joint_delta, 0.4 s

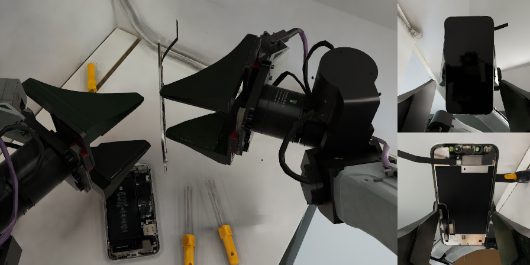R joints 0 65 18 46 -61 90, 244 -38 218, 48 88 -1, -1 0 -100, 74. L joints -13 50 13 37 37 -90, 234 15 215, 64 -77 -2, 1 -1 100, 86. Camera -119 -5 710, 55 -9 -83, -16 -99 0

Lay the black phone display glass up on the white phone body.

R500501499500503500490 L483497500497499493501
